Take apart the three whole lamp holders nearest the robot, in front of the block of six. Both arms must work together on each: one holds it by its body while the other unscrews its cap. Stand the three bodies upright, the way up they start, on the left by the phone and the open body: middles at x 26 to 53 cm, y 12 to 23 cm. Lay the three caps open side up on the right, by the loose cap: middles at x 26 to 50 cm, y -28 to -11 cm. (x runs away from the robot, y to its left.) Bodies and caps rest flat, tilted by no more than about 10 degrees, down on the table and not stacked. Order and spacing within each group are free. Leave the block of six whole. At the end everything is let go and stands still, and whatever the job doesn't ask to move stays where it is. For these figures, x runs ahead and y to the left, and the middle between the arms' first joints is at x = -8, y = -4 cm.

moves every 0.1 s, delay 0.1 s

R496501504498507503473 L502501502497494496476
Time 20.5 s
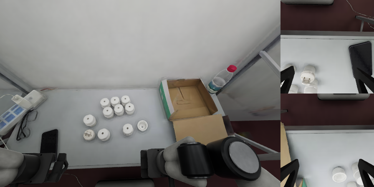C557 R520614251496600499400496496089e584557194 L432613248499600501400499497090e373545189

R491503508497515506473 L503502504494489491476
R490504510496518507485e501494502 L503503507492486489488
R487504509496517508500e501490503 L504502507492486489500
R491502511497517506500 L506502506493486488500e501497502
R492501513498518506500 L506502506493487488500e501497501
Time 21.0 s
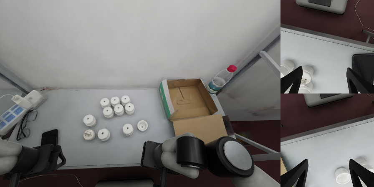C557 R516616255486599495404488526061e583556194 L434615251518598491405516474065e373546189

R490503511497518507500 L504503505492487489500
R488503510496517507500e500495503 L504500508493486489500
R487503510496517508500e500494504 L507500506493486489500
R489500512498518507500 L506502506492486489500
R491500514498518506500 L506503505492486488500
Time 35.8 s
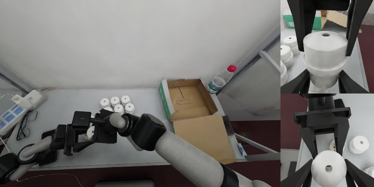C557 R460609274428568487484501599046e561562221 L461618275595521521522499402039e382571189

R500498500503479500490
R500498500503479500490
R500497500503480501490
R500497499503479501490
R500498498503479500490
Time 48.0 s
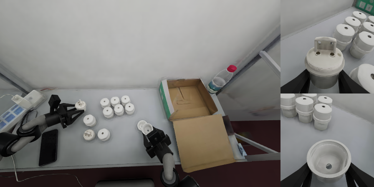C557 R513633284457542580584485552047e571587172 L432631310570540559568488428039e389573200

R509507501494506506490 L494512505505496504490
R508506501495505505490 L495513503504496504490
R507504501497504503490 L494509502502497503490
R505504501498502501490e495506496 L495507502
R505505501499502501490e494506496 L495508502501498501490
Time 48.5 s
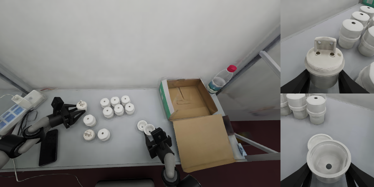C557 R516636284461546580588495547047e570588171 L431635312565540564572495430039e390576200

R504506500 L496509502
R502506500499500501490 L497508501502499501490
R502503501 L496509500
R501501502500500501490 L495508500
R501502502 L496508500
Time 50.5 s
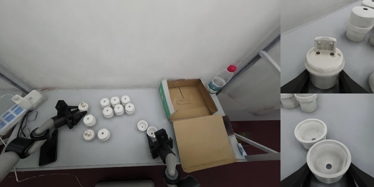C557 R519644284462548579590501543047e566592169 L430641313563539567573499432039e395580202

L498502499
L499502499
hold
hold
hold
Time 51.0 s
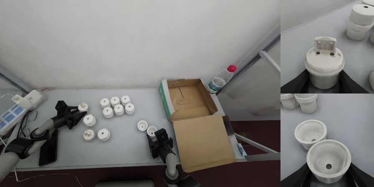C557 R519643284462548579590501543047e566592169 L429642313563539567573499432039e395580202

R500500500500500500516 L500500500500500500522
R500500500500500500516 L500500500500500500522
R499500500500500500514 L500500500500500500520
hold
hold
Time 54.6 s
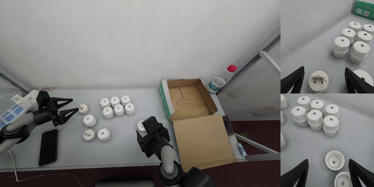C557 R506617283455557569583498556060e571586179 L430617308569537562567500426060e382566196

R485493501499497499500 L505495487500504498500
R486492502499497499500 L505496487501503498500
R487491503499497498500 L506498486500503498500
R489492503500498498500 L505499488499503499500
R490495503500498499500 L506499487500504499500
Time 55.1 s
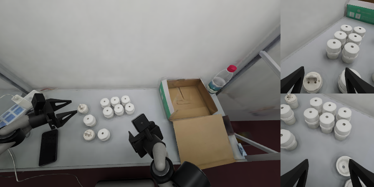C557 R498614282452560564579498561060e570585185 L431614304573535559563500422060e380564193

R488498502499497499500 L506501486500504498500
R486499502498497498500 L507504484499504498500
R487499503498497498500 L507505484499503498500
R486498503499497498500 L507503484500504498500
R487498503499497498500 L506503484500504498500
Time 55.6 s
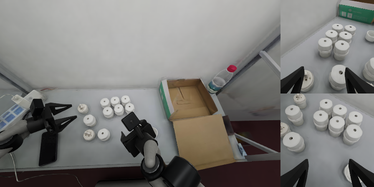C557 R491614282450564559575497566060e568586190 L433614298577533555558501419060e378562191

R486499502498497499500 L506504484499504498500
R492499503 L506502489499502498500
R491500502499499499500 L506502489500502498500
R488503501499497498500 L506501487500503498500
R486503502499497498500 L506503485499504499500
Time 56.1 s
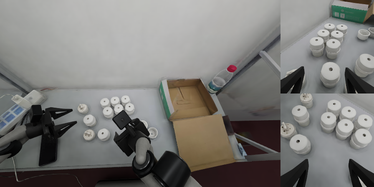C557 R486614281449566555572498569060e565586195 L435615293580531552555500416060e378562189

R487502503498497498500 L506503485499504499500
R486502502498497499500 L507502485500504498500
R485502502499497499500 L507503484500504498500
R485503501498496499500 L507504483500504498500
R490501501498497499500 L505503488
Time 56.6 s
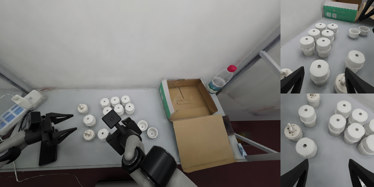C557 R479616281448569550568498573060e561586200 L437616287583529547549500413060e377561187

R491501502499498499500 L505502489499502499500
R488504501499497499500 L506502487500503499500
R485507500498496499500 L507502484500504499500
R487505501498496498500 L506503484499504499500
R487503501498497499500 L506502485499504499500
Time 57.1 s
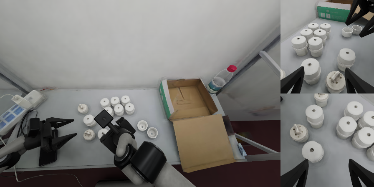C557 R473618281447572546564498577060e558586204 L438617282585528544546500411060e376560186

R488503501498497499500 L505501487500503499500
R489504500498497499500 L505502488500503498500
R491503500 L505502489500503499500
R492503501499498499500 L505502490
R495503500 L504501493
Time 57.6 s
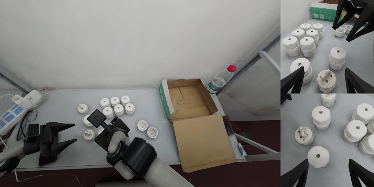C557 R468620281447574542561499579060e555585208 L440617277588527540541500409060e375559184

R495502501 L504501493499502499500
R494503500499498500500 L503501493
R494505500 L503501492500502499500
R495504501499498499500 L504501492
R495503500 L505501492
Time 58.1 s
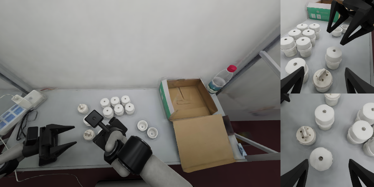C557 R466622281447575539559499581060e553585210 L440617275589526538539501408060e375558184

R494502500e495502502 L504501492499502499500
R495503500499499500500 L503500493
R495504499498498500500 L503501493
R495505499 L504501493500501499500
R496503501499498499500 L504500494
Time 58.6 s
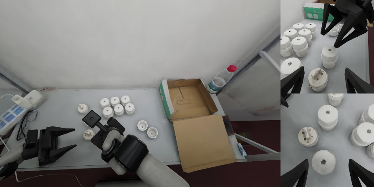C557 R464623281447576537557500582060e552585211 L441617273590526536537501407060e375558183

R495503500 L504500494500501499500
R495503500 L504500493
R495504500499499500500 L504501493499502499500
R495503500 L504501494
R497501501 L503500496
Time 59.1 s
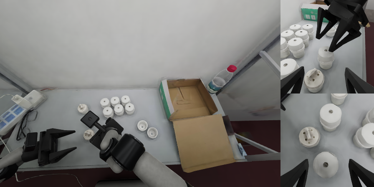C557 R463625281447577536556500583060e550585212 L442617271590525535536501407060e375558183

R497500500 L502500497
L502500497
L503500497
L503500497
L502500499
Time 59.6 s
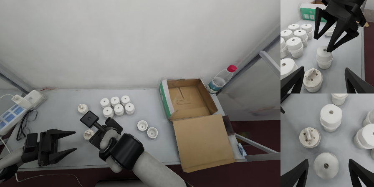C557 R462625281447577535556500583060e550585212 L442617270591525534535500406060e374558183

hold
hold
R499503500500499500514
R498506499500499500514
R500506499500500500509
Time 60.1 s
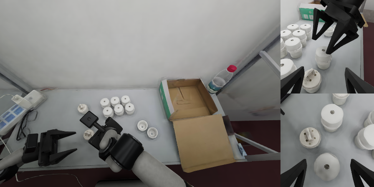C557 R462625281447577535555500583069e550585213 L443618270591525534535500406060e374558183

R500505499
R500507500
R501509499
R501508499
R500507498
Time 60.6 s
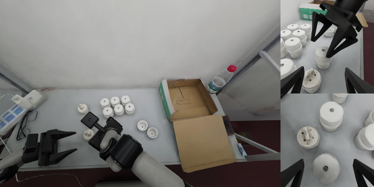C557 R461628281447577536555499584073e550585212 L443618270591525534535500406060e374558183

R500507498
R500507498
R500508498
R501507498
R500507498
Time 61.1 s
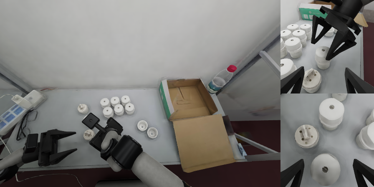C557 R462630281447577536555499583073e550585212 L443618270591525534535500406060e374558183

R500507498
R500508498
R500507498
R500506498
R500504498
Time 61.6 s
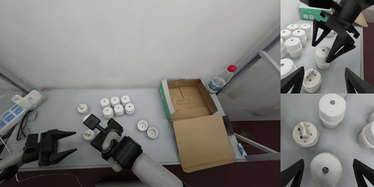C557 R462632281447577536555499583073e550585212 L443618270591525534535500406060e374558183

R500504498
R500504499
R500504498
R500502498
R499501498
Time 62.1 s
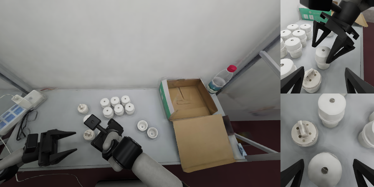C557 R462633281447577535555499583073e550586211 L443618270591525534535500406060e374558183

R499501498
R499502498
hold
hold
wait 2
R500500500500500500460 L500500500500500500505
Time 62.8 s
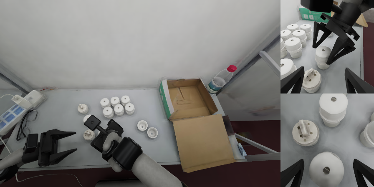C557 R462634281447577535555500583073e550586211 L443618270591525534535500406060e374558183

R500500500500500500460 L500500500500500500505
R500499500500500500460
R500500500500500500460
R501500500500500500460
R501500500500500500460
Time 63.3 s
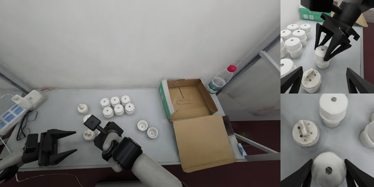C557 R462634281447577535555500583047e550586211 L443618270591525534535500406064e375558183

R501494500 L504499501500501500500
R501488500 L508499502501502499500
R501483500 L510499503501503499500
R503484500 L510499503500503500500
R505483503 L508501503500503501500
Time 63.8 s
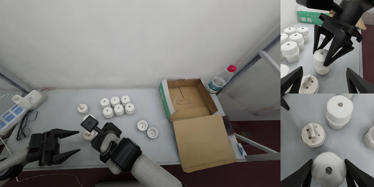C557 R460630279445577533554502584047e550586211 L447618270592523532533499406064e376561183

R505486504 L506498504
R506486503 L506499504500503500500
R506485501501501500490 L507499504
R506483502501501501490 L509499504501503500500
R506484501500502501490 L509498504501503500500
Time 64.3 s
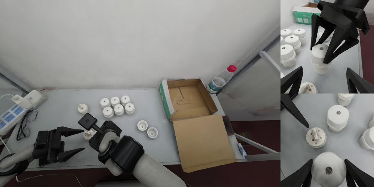C557 R461622278444576533554503584047e551585212 L451617271593522528529499404064e377564185

R506485500500502501490 L509499504500503500500
R505487500 L506500503
R504491499500501501490 L506500503501502500500
R504491499 L506501502500503500500
R503490499500501501490 L507500502
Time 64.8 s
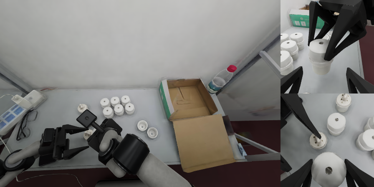C557 R462616278442574534554505584047e552585211 L454617272595521525526499403064e379566186

R502491499 L506500503
R503492499500501501490 L505500502501502501500
R503492499 L505501502
R503493500500502501490 L504501501
R503494500 L504501501499502500500
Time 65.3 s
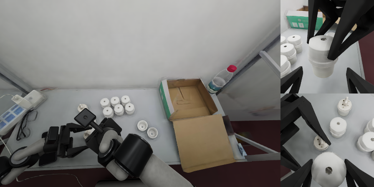C557 R461612277440573533554507584047e552585211 L457617273595520523524500403064e380568187

R502495499e503497501 L503501501
R501494499500501501490e504495502 L503500502
R502493502 L502500501
R502494502 L502501501
R499494501 L503501501
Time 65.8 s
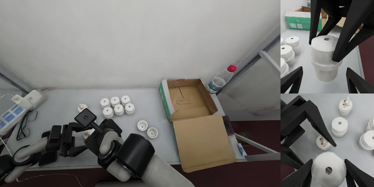C557 R461611276439572533555509583047e552585211 L459617274596520522522499403064e381570188

R498495501 L503501501
R497495501 L503501502
R498495501501500500490 L503501502
R498495501 L503500502
R498495500500501500490 L502501502
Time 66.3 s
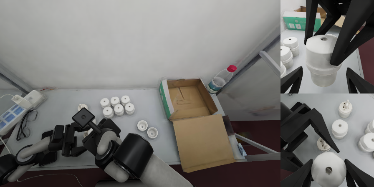C557 R460610276439572533556509583047e551585211 L461617274596520521522499402064e382570189

R497494500 L502501502
R498496500 L502501502
R500497501 L500501502
R502498501 L499500503
R501498501 L499500503
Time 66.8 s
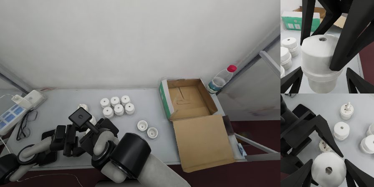C557 R459608275438572533555509583047e550586212 L462617274596520520521499402064e382571189

R501499501 L499500503
R502499501
hold
hold
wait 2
L500500500501500500460
